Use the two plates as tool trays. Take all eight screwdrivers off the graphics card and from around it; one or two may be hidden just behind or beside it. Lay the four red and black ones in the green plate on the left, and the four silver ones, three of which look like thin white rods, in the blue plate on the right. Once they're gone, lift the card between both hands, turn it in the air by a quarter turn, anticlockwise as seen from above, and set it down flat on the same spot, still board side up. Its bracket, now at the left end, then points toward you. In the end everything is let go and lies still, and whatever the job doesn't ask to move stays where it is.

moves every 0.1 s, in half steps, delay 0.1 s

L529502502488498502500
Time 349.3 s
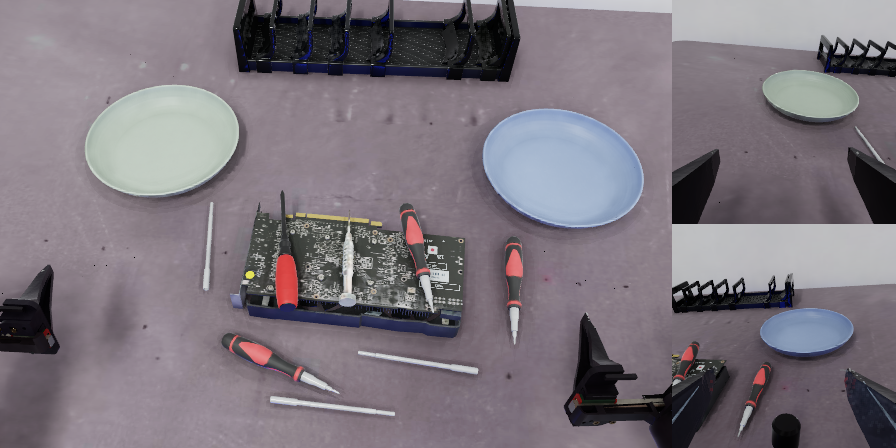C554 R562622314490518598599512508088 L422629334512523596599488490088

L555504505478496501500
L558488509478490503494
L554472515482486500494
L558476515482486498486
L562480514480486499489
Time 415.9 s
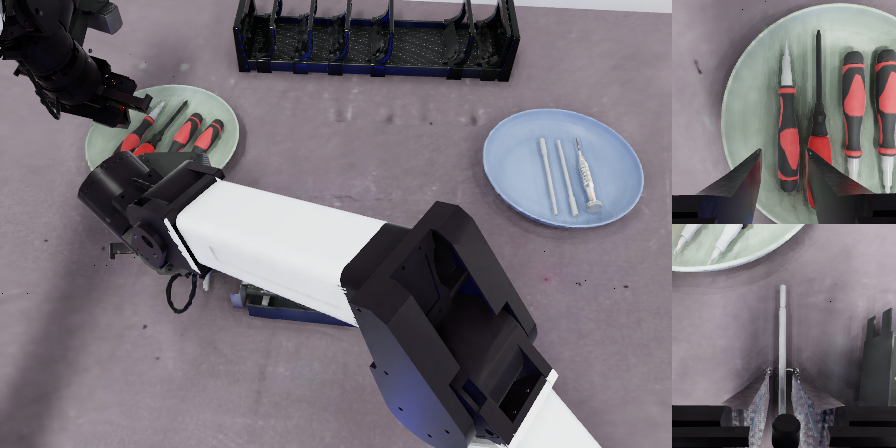C554 R461654356495585553600501507015 L431644395514593534593499463030

R500504498498498500486
R500504498500498500486
R499504496
R500504498
R500504498
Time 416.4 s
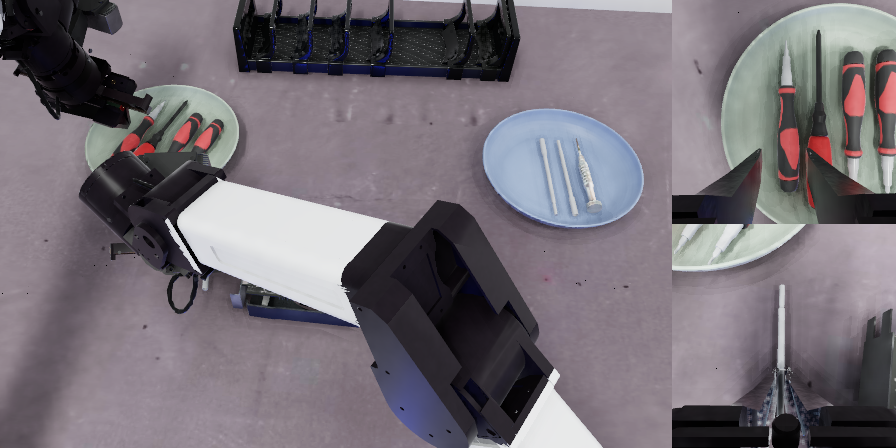C554 R461654356495585553600501508005 L431644395514593534593499463030

R500496498
R500488498
R502472498
R500456498
R500460502
R499466508
R499474510506502501497
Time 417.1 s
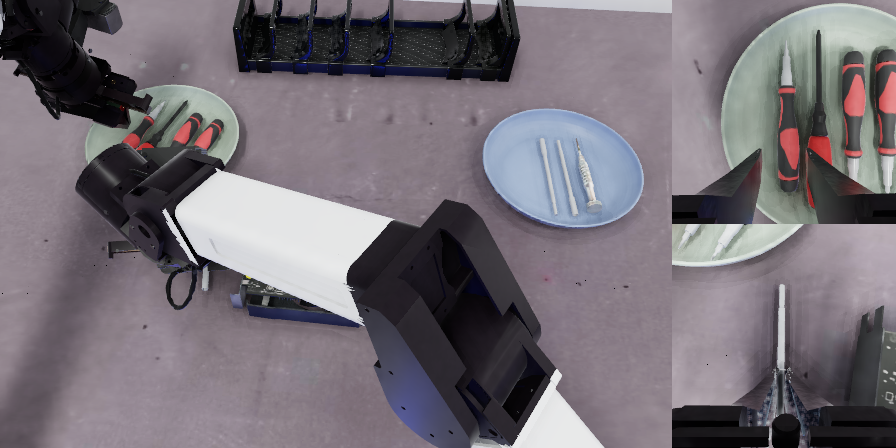C554 R461652355495587549600500509005 L431644395514593534593499463030

R499476510506502501497
R497478510506502503497
R499480508506502501497
R497480508506502501497
R499484508
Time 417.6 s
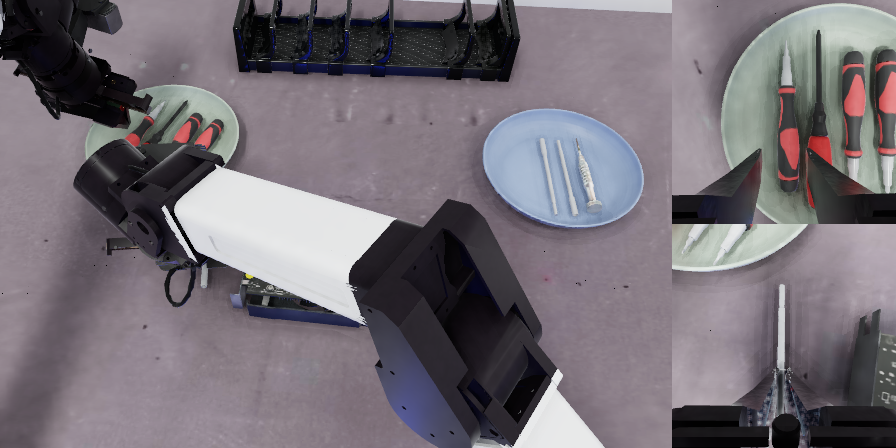C554 R461650355495586550600501509005 L431644395514593534593499463030

R502492504
hold
hold
hold
hold
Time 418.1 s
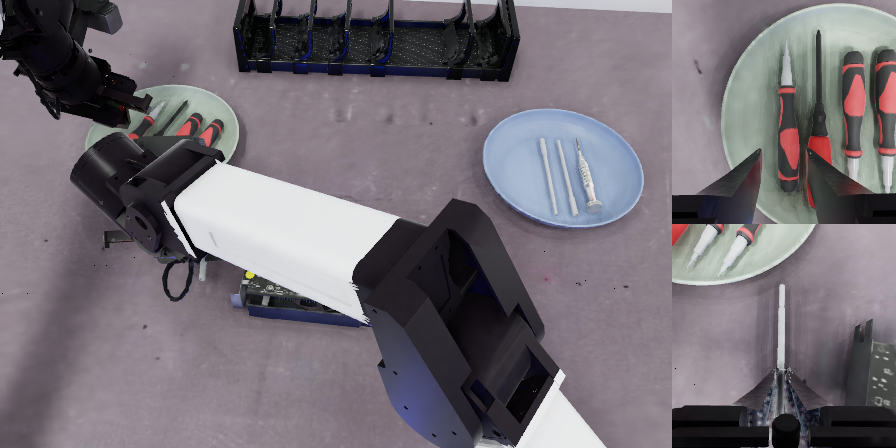C554 R461649356495585552600501508005 L431644395514593534593499463030

R504474501 L505486491500510500500
R510444501 L512474482500520500500
R527432505 L521474471500526500500
R544436511500502502497 L526484464500528500500
R563464516 L531496458498528498500
R570486515496502499497 L531500458498528498500
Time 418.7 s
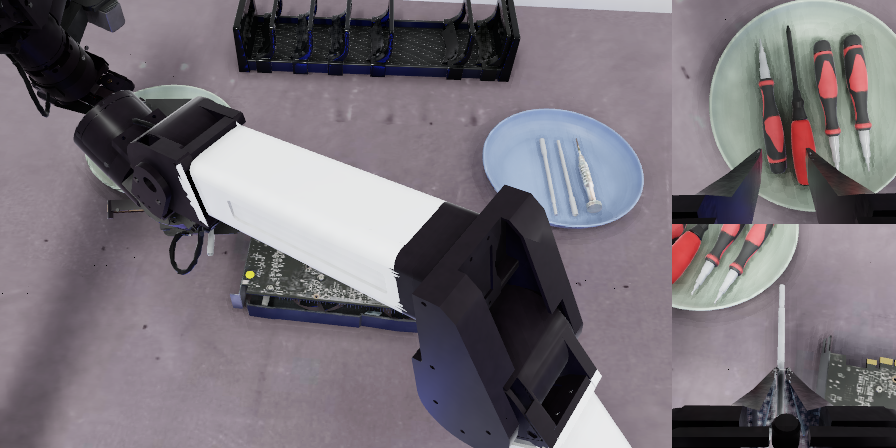C554 R469636357496585553600501506005 L434639389519593531586500448030

R569496517 L531500460498528498500
R565498518 L531500460500528500500
R565498518500498502497 L531502458500528500500
R563498518 L529502460500530498500
R563498520500500502497 L529500462500528498500
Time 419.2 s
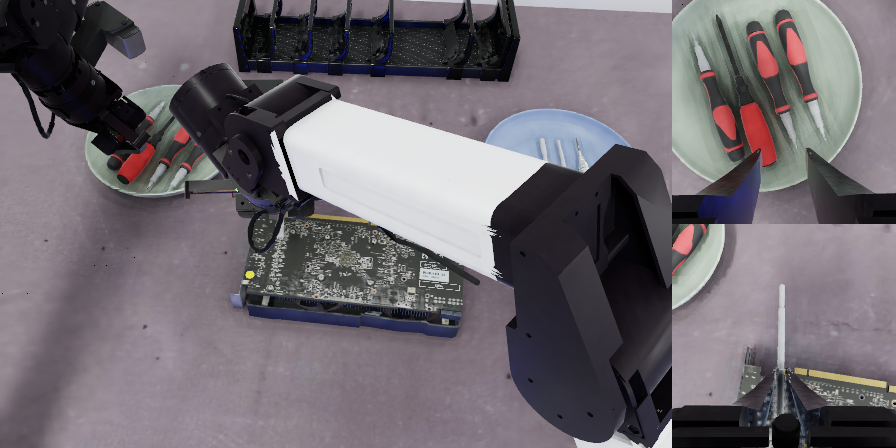C554 R485636361498586552600500504005 L440639380524593526574500433030

R565498520 L531502460500528498500
R567500518 L531502460500528498500
R565498518500498502497 L531502460500528498500
R563498520 L531500460500528498500
R563498520500498502497 L531500458500528498500
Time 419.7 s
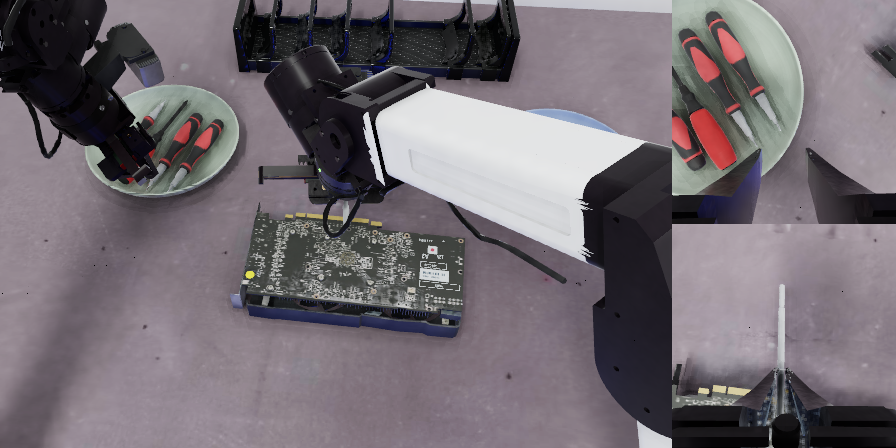C554 R505636366499586552600500502005 L447639370530593520557500418030

R565498520 L531502456500528498500
R565498518500498502497 L529502456498528498500
R565498518 L531502458498528498500
R565498518502498502497 L529502456498528498500
R565498520 L530502454498528498500
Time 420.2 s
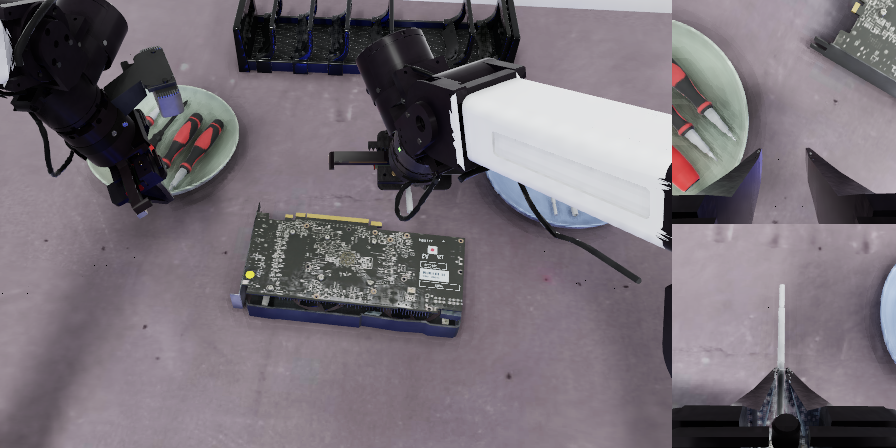C554 R521636369500586551600500500005 L452639362533593515541500409030

R565498520500498502497 L530500454498528498500
R565496520 L530500454498528498500
R563496518500498502497 L528502454498528498500
R563498518 L528502454498528498500
R565498518502498504497 L528502454498528496500
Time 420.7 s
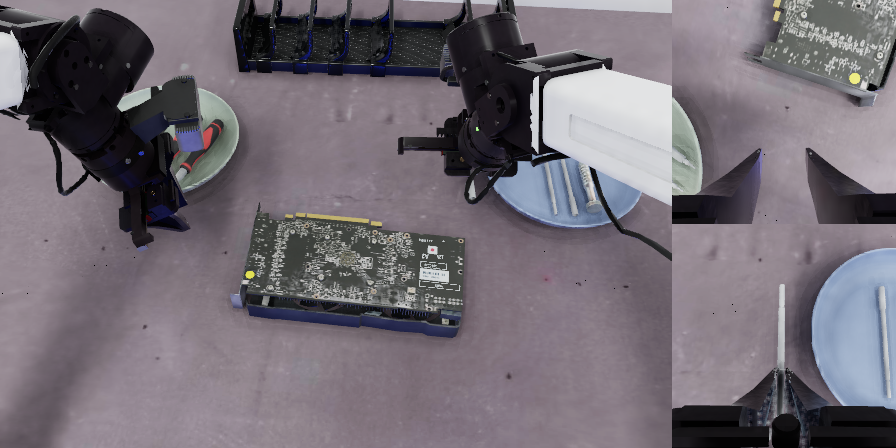C554 R538636374501586551600500498005 L459639352535594508521500402030

R563498518 L528502454498528496500
R557498517502498502497 L525502457496524499500
R536498514 L518502467496518499500
R524506511 L516508468496516499500
R518512512 L518512465498516498500
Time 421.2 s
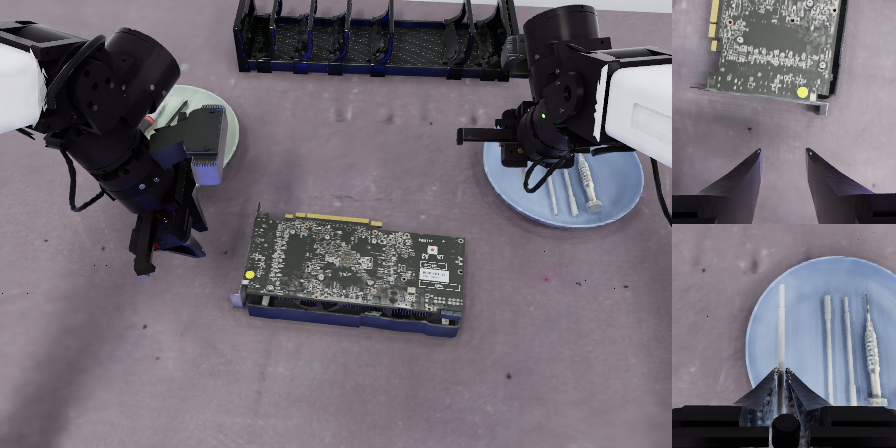C554 R553636377503585552600499496005 L464640344535594501503500400030

R520514512 L520512467498514498500
R515514508 L517510476498512496500
R509512507 L514508480498510496500
R507512507 L512508480498510496500
R507510505 L512506480498510498500
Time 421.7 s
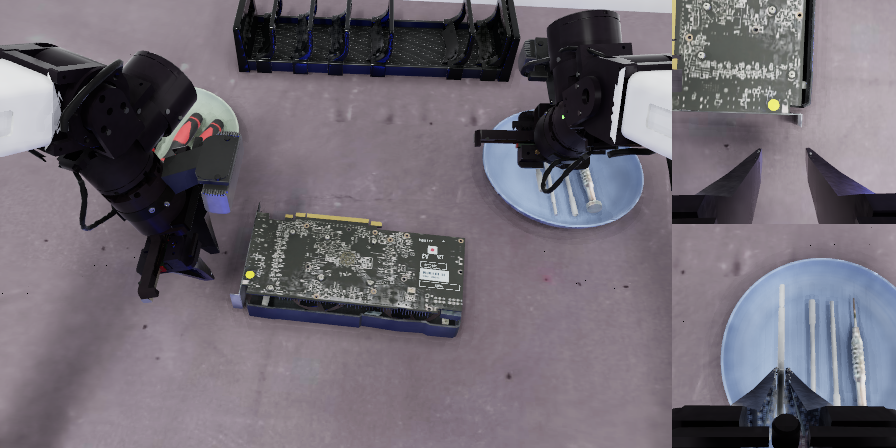C554 R558639379502585552600500497005 L467642339535594497494499400030

R509510505 L512506482498508498500
R507510505 L512506482498508498500
R505510505 L508506485498506498500
R499506504 L505504489
R494504503 L503502492
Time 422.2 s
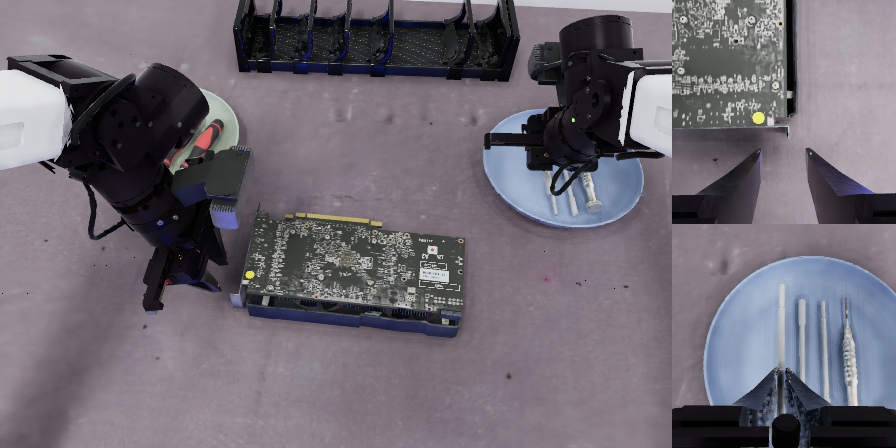C554 R561640379502585552600499496005 L468643336535594496490499401030

R494502503 L501500494
R494502503 L501500494
R496502501 L501500492
L501500492
L501500494
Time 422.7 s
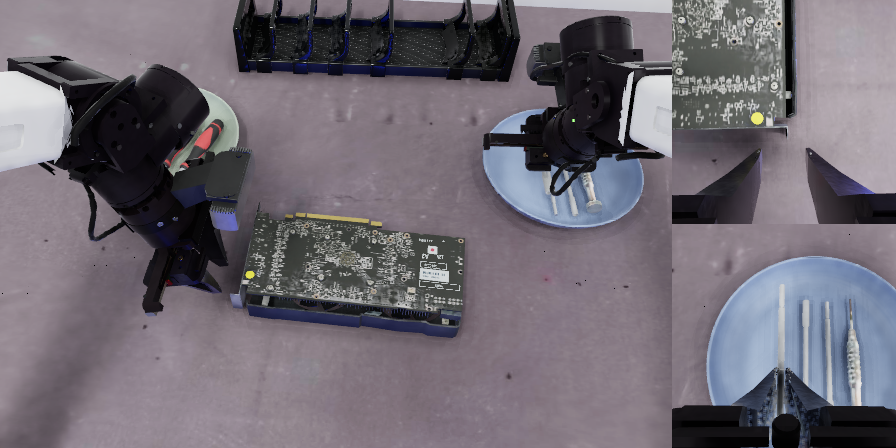C554 R560640379501585552600501498005 L468643336535594495489499401030

L501500496
hold
hold
hold
R499520504
R497540510
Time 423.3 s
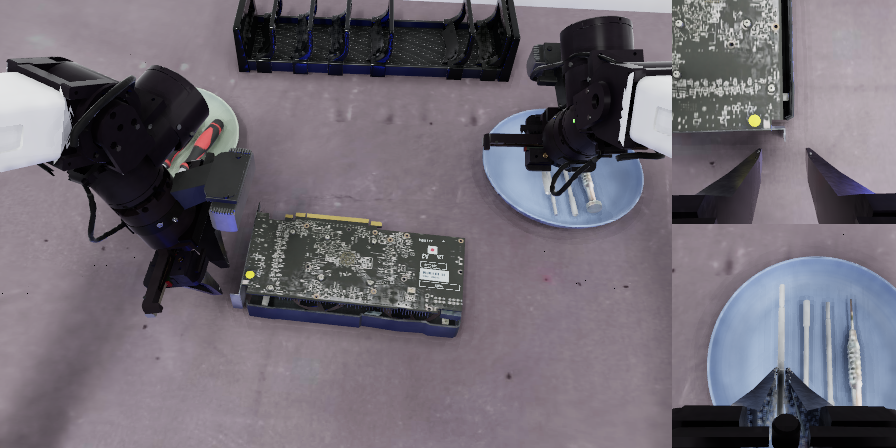C554 R560641380500585553600501498005 L469643336536593495489499401030

R497550510
R497544510
R497528508
R499518506
R499510504
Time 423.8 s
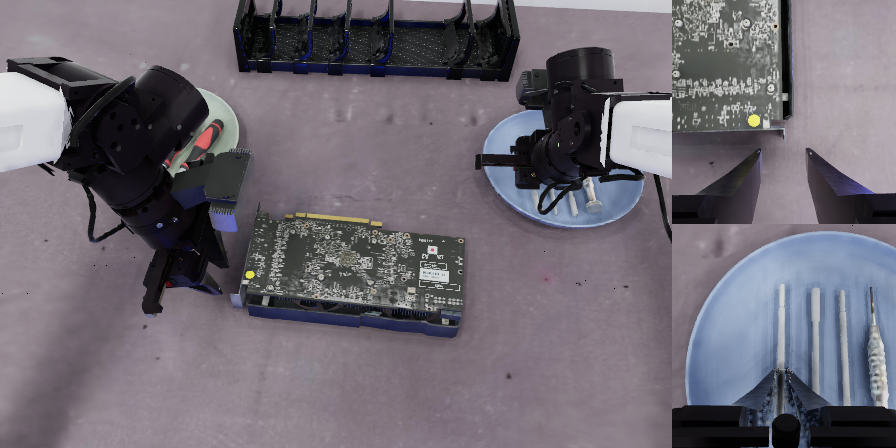C554 R560651381500585552600501498005 L469643336536593495489499401030

R498506502
R498502500500502500514
R498500500500502500511
R498500500500502500507
hold
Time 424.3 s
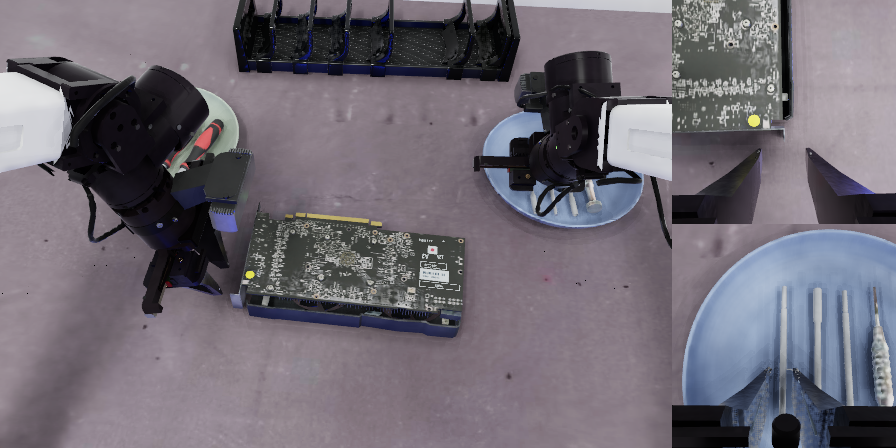C554 R560652381500585552600501498015 L469643336536593495489499401030

hold
hold
R498474498
R497446494498504500500
R493430489497518506500
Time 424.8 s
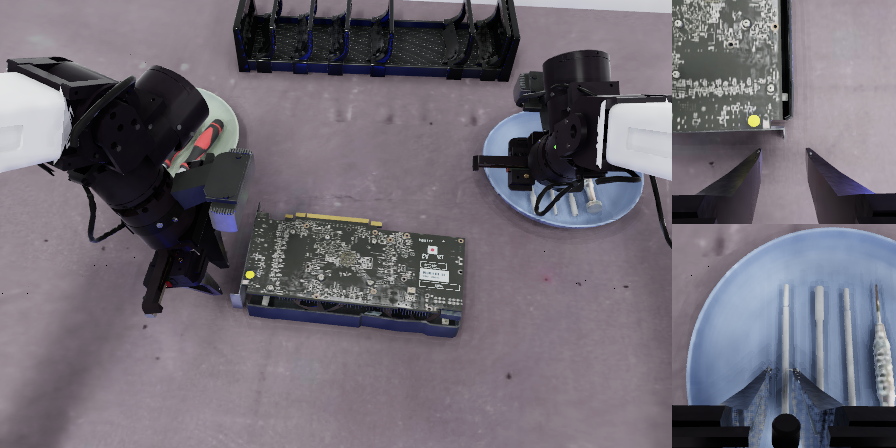C554 R559650381500586552600501497015 L469643336536593495489499401030

R490434483496532513500
R480454466494538517500
R474462457492540517500
R470472453492540517500
R467484450492542515500
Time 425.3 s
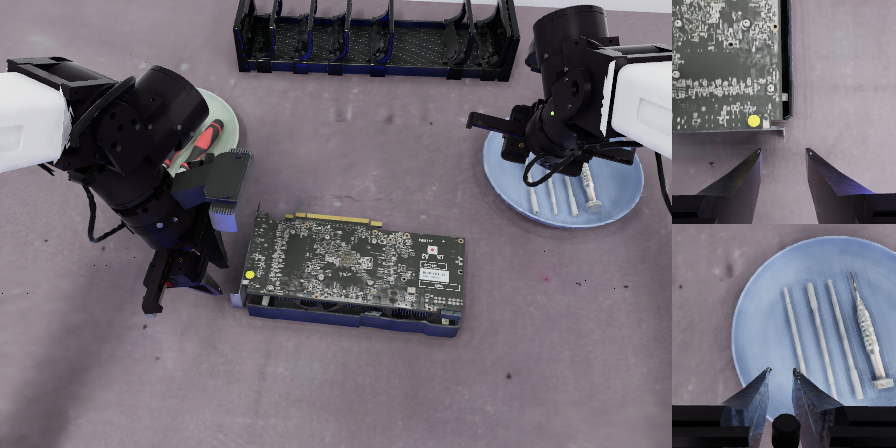C554 R555637376503587549596511473015 L469643336536593495489499401030

R467492450494542515500
R469498447494542515500
R467500448494542517500
R469498447492544515500
R469498447492544515500
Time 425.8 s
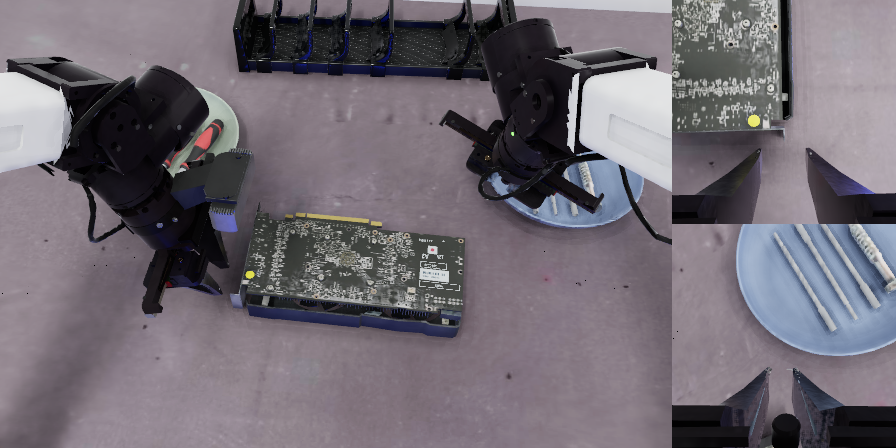C554 R544636363506591542579521442015 L469643336536593495489499401030

R469500447494544515500
R469500447494542515500
R471498447494542513500
R471498447492542513500
R471498447492544513500
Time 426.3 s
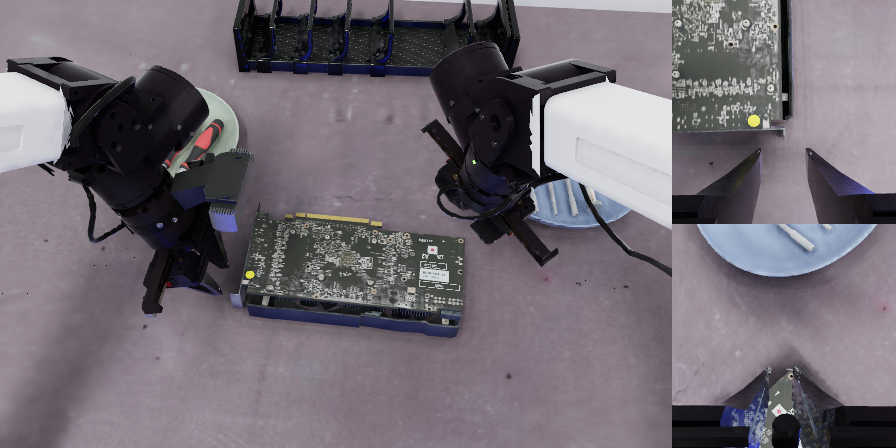C554 R535636353506593535556526421015 L469643336536593495489499401030

R471500445492544513500
R471500445492542513500
R469498445492542513500
R469498445492542515500
R469500444492542515500
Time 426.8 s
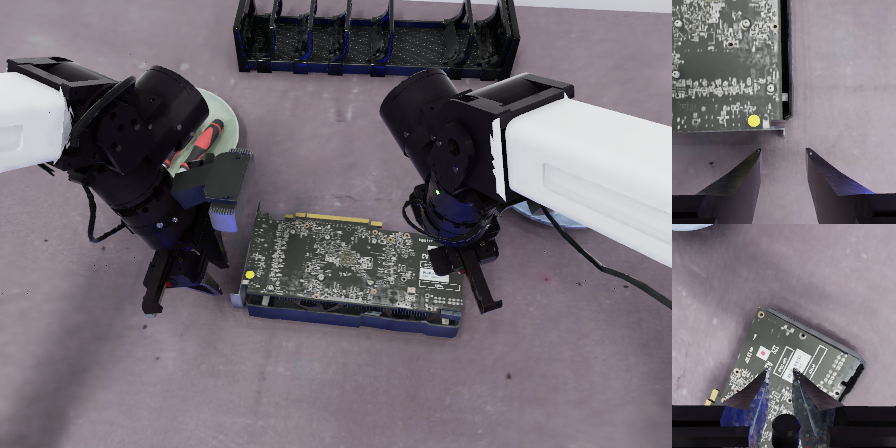C554 R526636342505596529525527407015 L469643336536593495489499401030

R469500445492538513500
R481500458493528509500
R488504465495520505500
R490506469496518502500
R491506473496514502500
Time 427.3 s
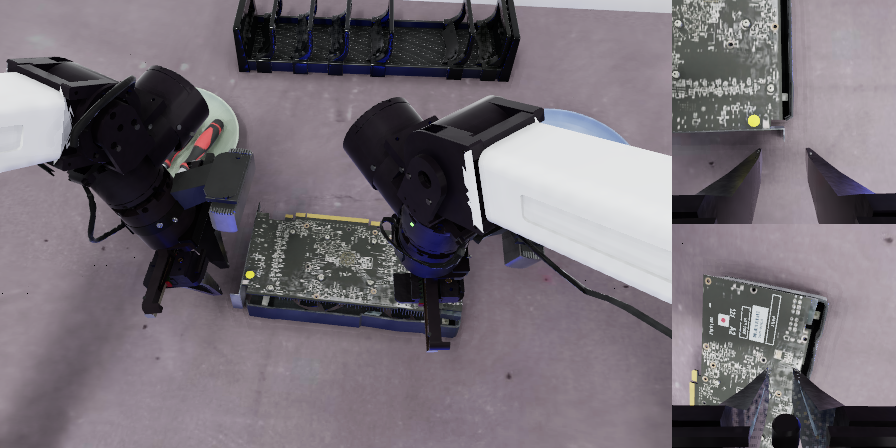C554 R519637333502597525500525403015 L469643336536593495489499401030

R493504477496512502500
R495504480496510502500
R495502480496508502500
R496502482496508502500
R496502482498508500500
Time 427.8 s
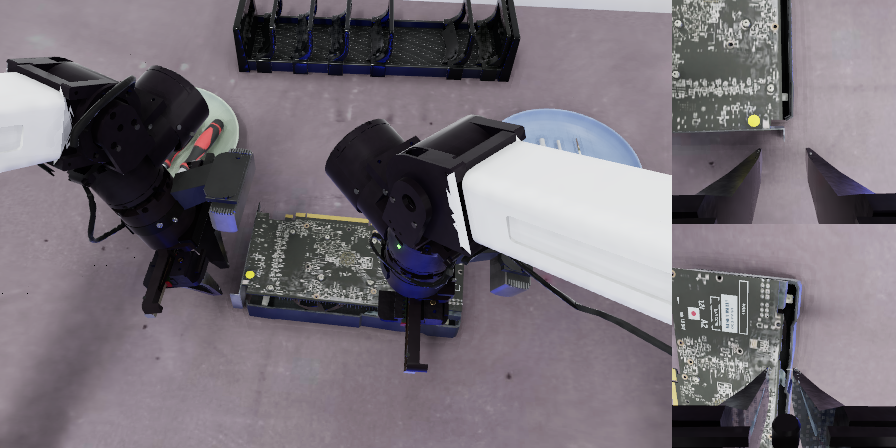C554 R516638329501597523492523403015 L469643336536593495489499401030

R498502482498508500500
R502500488
R505498491
R507498493
R507498493
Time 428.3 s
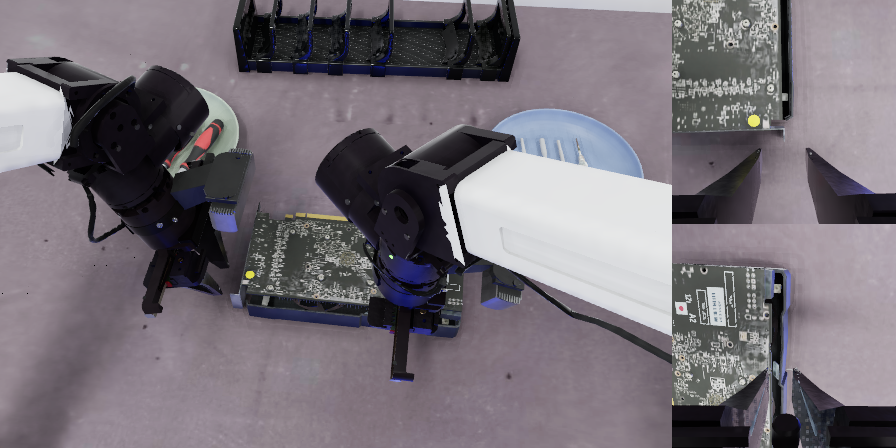C554 R515639327500597523488523403015 L469643336536593495489499401030

R507498493
R507498493
R505500495
R506500497
hold
hold
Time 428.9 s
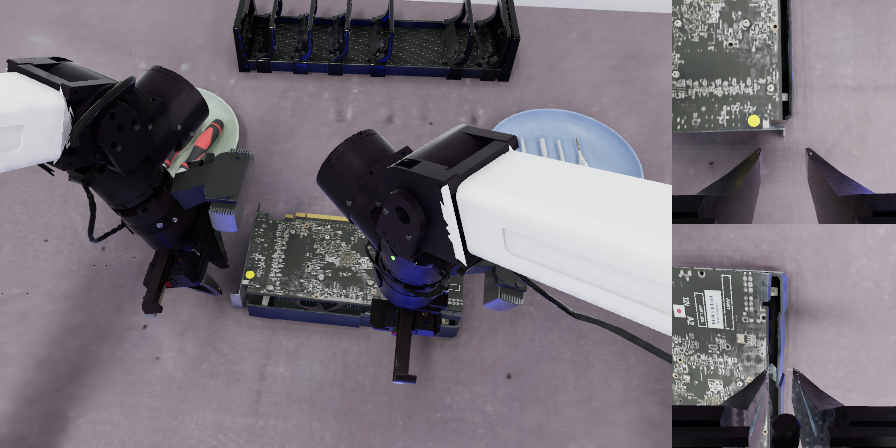C554 R515638327501597522488522403015 L469643336536593495489499401030

hold
hold
R500520500 L502520500
R500540500 L504540499
R497544504 L506548501
R495538509 L506544503
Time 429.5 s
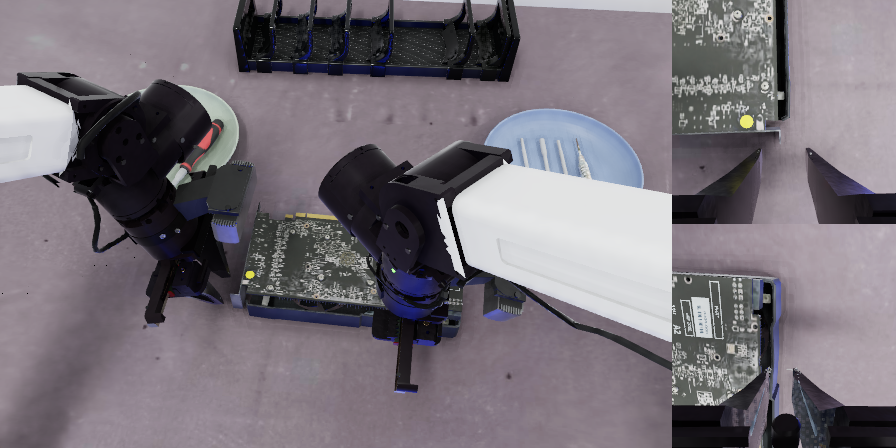C554 R516643326502598522488522403015 L469648335535593494488498401030

R498524512 L505534505
R500516514 L505528505
R500516512 L506520503
R499520508 L506516501
R497518504 L506512501500500500494
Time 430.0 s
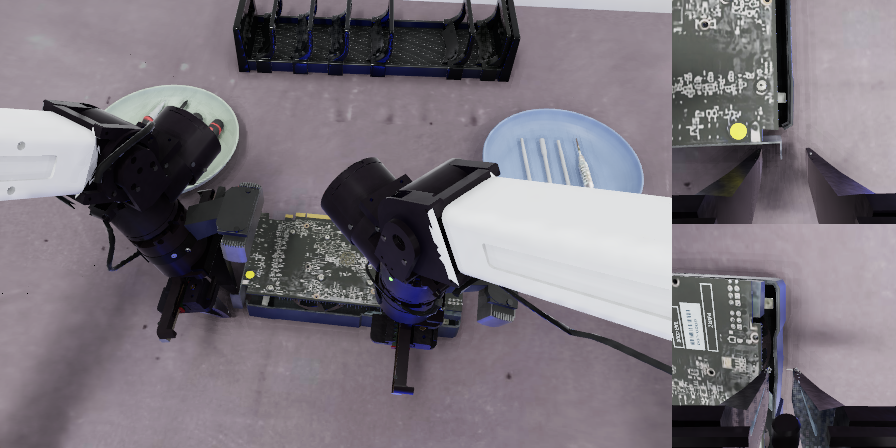C554 R516649328502597522487522403015 L470655335536593494488499401030

R497516504 L506508501500498500494
R497510506500500500493 L504506501500498500484
R499504508500500500493 L502504502500498500487
R499502506500500502490 L500504502500500500482
R498502502498498502494 L500504500500500500487
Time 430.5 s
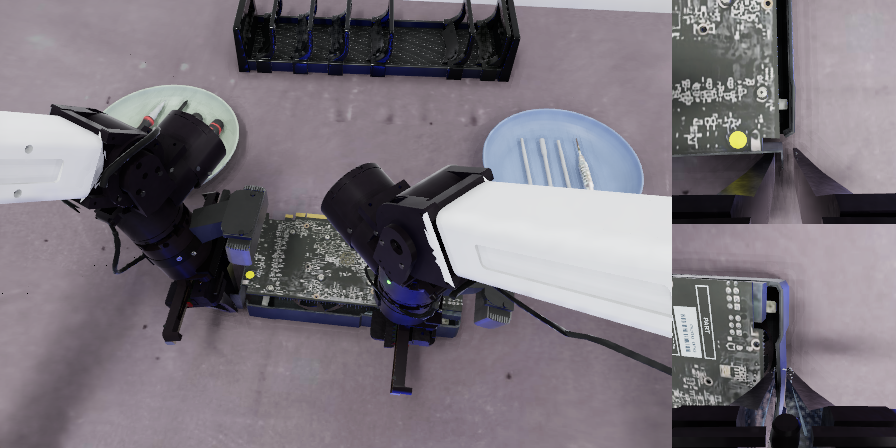C554 R516650329502597523487523403005 L471655335536593495488499401003

hold
L498504498
hold
R498494500 L500494498
R498486500 L500486498
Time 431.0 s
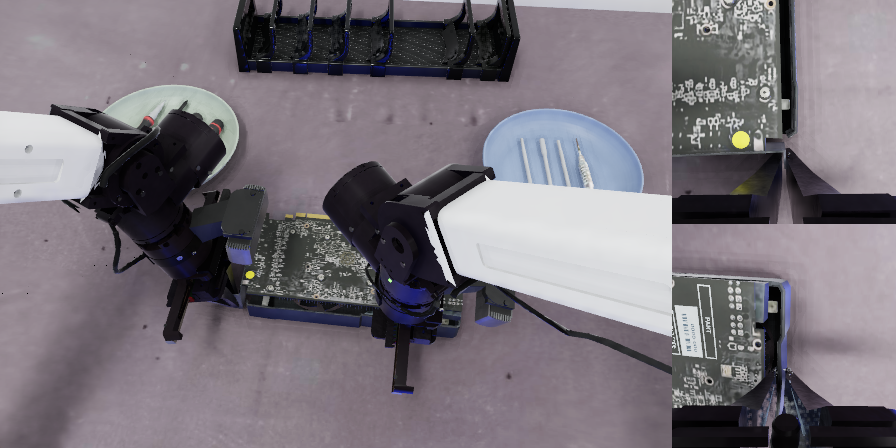C554 R516650329502597522488522403005 L471655336536593495488499401003

R498470500 L498472498
R498456502 L498458498
R501464508 L500466502
R503478512508502497497 L501478508
R502486514508502497497 L501488508
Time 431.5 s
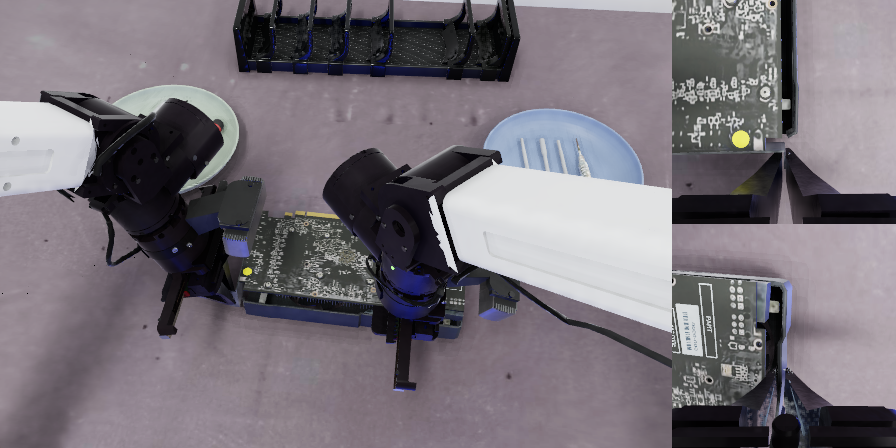C554 R516646327501598518488518402005 L470652334536593493488497401003

R502486514508502497497 L501488508
R502488514508502499497 L501488510
R502488514508502499497 L501488510
R502490514508502497497 L501490508
R503492512506502497497 L501494506
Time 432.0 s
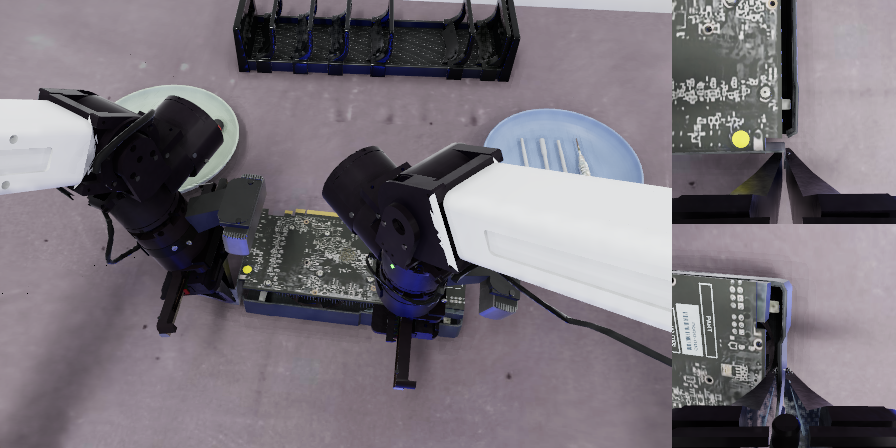C554 R516645328501598519488519403005 L470650335536593494488498401003

R503496508 L502498504
R503498506
R502498504
R502498504
hold
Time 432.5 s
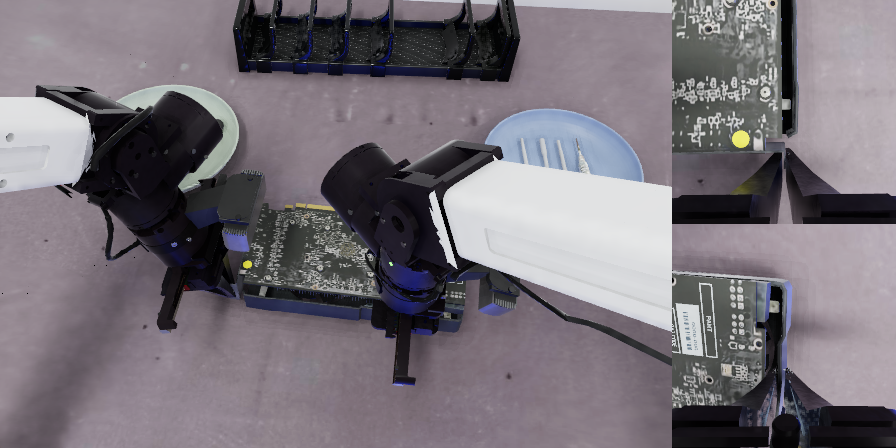C554 R516645328502598520488520403005 L471650336536593495488499401003

R508476499500492498497 L501476490498490500498
R512452497498482498497 L500450482496480502498
R515452504498472500497 L505450477500470502498
R511468511500464500497 L511466476500462500498
R512490513498460502497 L515486472500458500498
R512496515496456502497 L519496471500454498498
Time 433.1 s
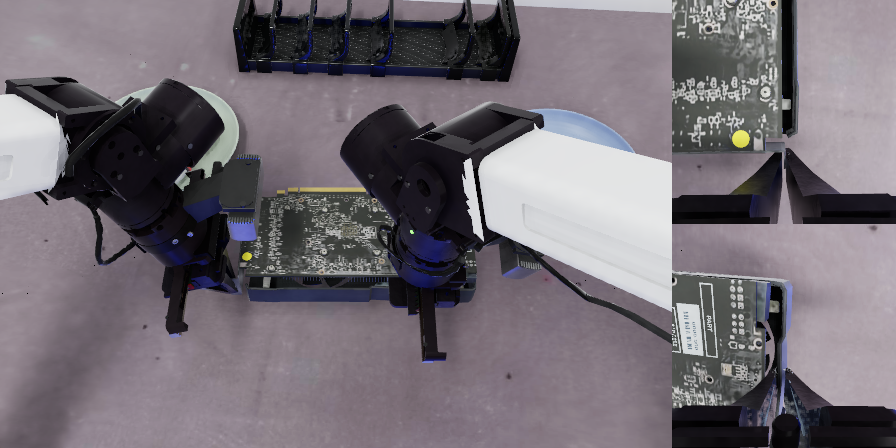C554 R519636331499597522504522403005 L473641331536593502505500400003

R510498517496456502496 L521498473500452498498
R508500515496456502496 L521498473500454500498
R506502515497456504496 L523500473500454500498
R504502518497456504496 L523500475502452502498
R503500520499454504496 L524500479502452502498
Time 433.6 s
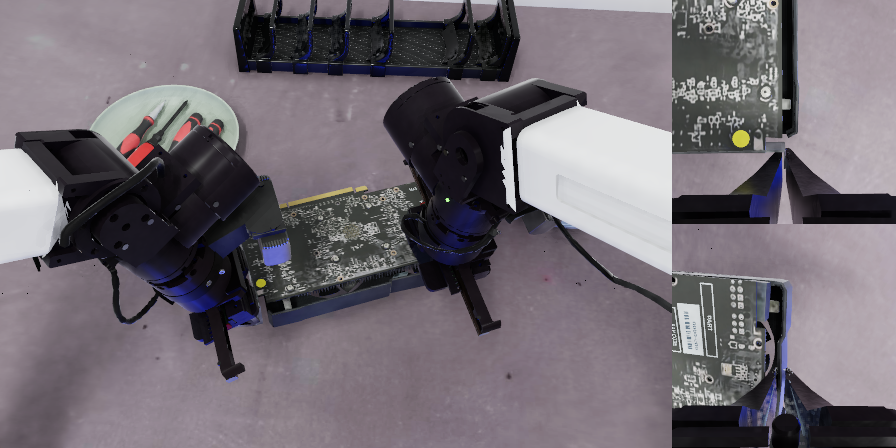C554 R523636336493598520533521408005 L480641322535593512535499406003

R501500522499454504496 L526500483502452500498
R499500522499456504496 L528502482502454500498
R499502522499456504496 L530502484502454502498
R497500525499456504496 L530502486502454502498
R495500527499456506496 L529502488502456504498
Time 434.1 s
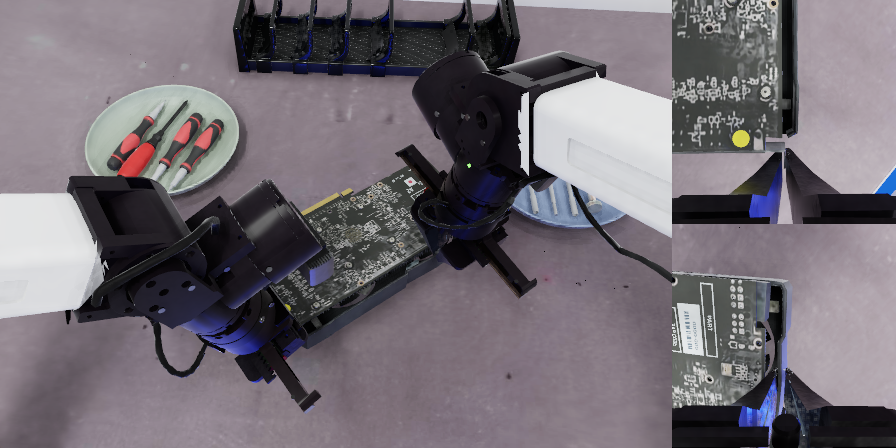C554 R526636342488598516560520422005 L489641315530593520561497421003

R491502527499456506496 L529502492502456504498
R489502526499458506496 L530504494502456504498
R485500526499458508496 L530504496504456503498
R483500526499458508496 L530504496504456503498
R481500527499456510497 L530506500505456505498
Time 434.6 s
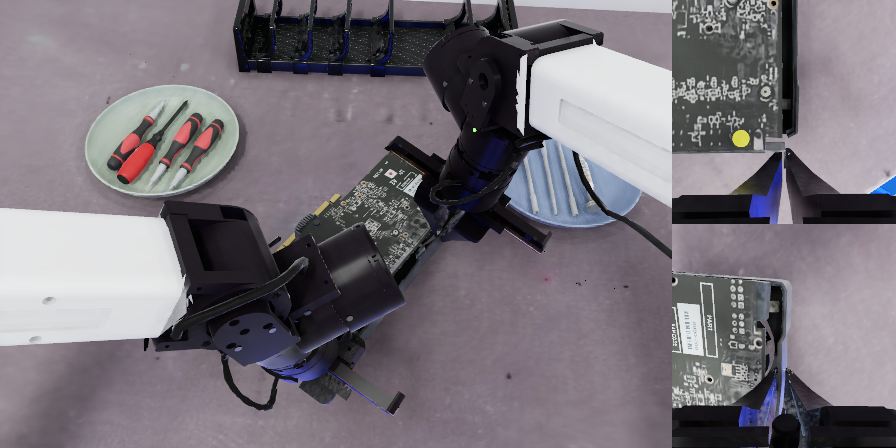C554 R527636348486598510580518443005 L499641312523593527582496443003

R479502527499458510497 L529506502505458505498
R475500525499458510497 L529506504503458506498
R473500526500458512497 L527506507503458506498
R471500524500458512497 L527506509505460505498
R467500524500460514497 L527506509504462503498
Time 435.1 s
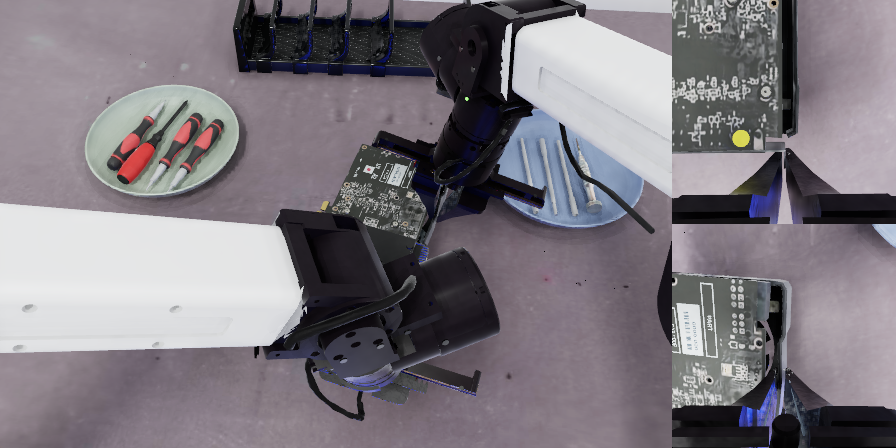C554 R525637355485599505594516469005 L510641312514593533595496470003

R468512520500468514497 L521518509504470503498
R470524516500474514497 L515530508504476503498
R471536510500484516497 L502540504502486504498
R474534505500492516497 L495542505505494505498
R474530505500494516497 L490538503505496505498
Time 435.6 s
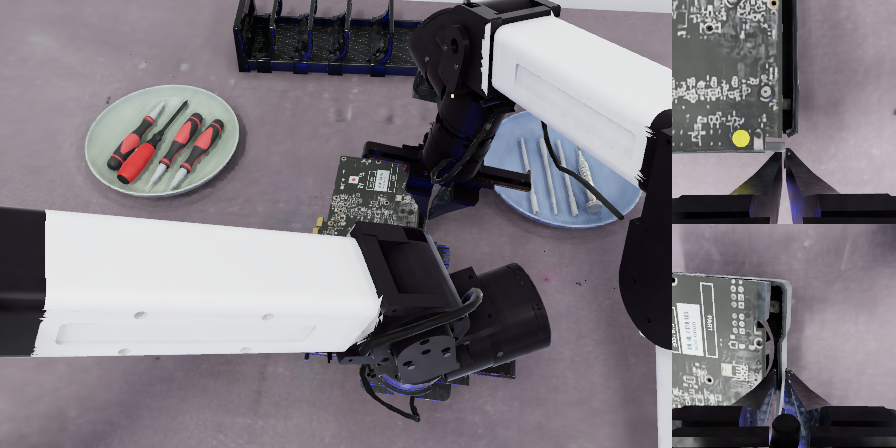C554 R524642358485599502598516486005 L516646314509593534599495487003

R476526505500494516497 L490534503505496505498
R476522503500496516497 L490528501505498505498
R476518503500496516497 L490522501505498505498
R476516503500496516497 L490522501503498506498
R476516503500496514497 L488522503503498506498
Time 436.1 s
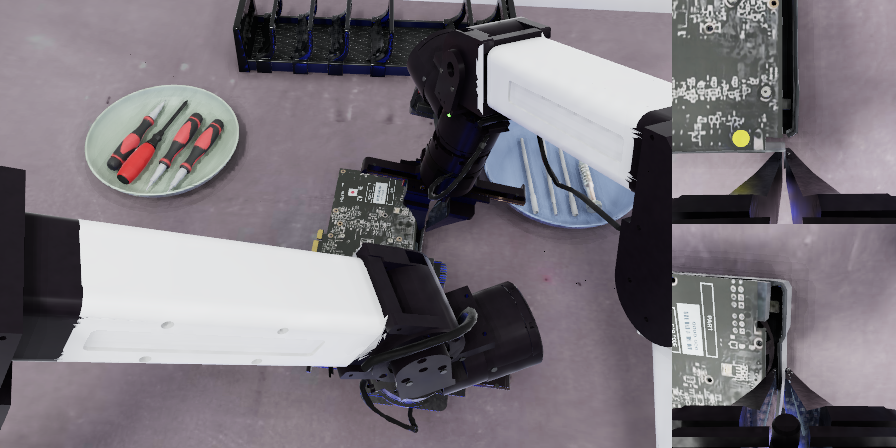C554 R524648358484599502598516486005 L516652314509593535599495487003

R476516503500496514497 L488522503505498505498
R476516501500496514497 L488522502503498506498
R476512501500496516497 L490516501503498506498
R478508499498496514497 L492512499
R480506499498496514497 L492510499
